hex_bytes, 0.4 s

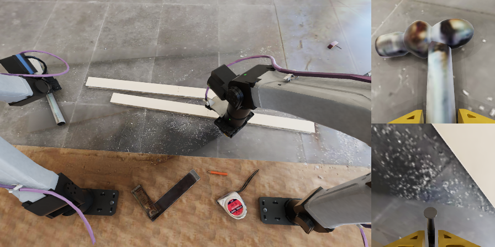R 134 527 181, 4 100 -4, 75 0 66, 6. L -582 557 388, -56 64 53, 80 25 55, 21. Camera 577, -2 93 36, 100 2 0

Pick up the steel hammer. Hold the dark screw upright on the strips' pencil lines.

9237E36DC869AD56CBFFF8B295D42950D74B6A8FFF
